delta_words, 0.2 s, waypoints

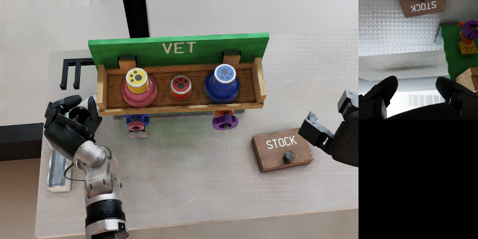R 246 554 272, -8 65 75, -100 -6 -5, 54, tips -14 50 130, -16 114 128, -47 42 59. L -197 656 361, 24 3 97, -97 2 24, 17, tips 7 65 125, 3 83 123, 45 42 55. Camera 776, 0 90 44, 100 0 0

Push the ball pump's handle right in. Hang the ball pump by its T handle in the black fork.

R left 37 down 26 near 10 tipnear 10 cw 5 tipleft 10 open 5t500500500i500498500 L right 4 up 15 near 26 tipaway 0 close 17t500500500i500501501
